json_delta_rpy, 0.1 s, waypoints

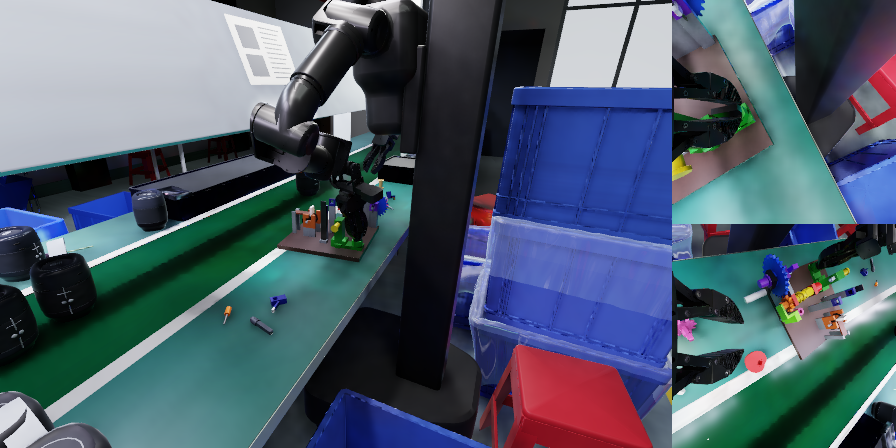R 145 -310 191, 23 52 -82, 91 -42 -1, 36. L 37 76 71, -11 -24 -97, 42 87 -26, 18. Camera -341 1039 533, 40 -83 -38, -90 -43 0

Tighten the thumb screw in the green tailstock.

{"right": {"position": {"x": -0.7, "y": 0.1, "z": -0.9}, "rotation": {"roll": 0.3, "pitch": 0.1, "yaw": 0.0}, "grip": 0.35}, "left": {"position": {"x": 3.5, "y": -1.3, "z": 0.0}, "rotation": {"roll": -0.6, "pitch": -1.9, "yaw": -6.5}}}
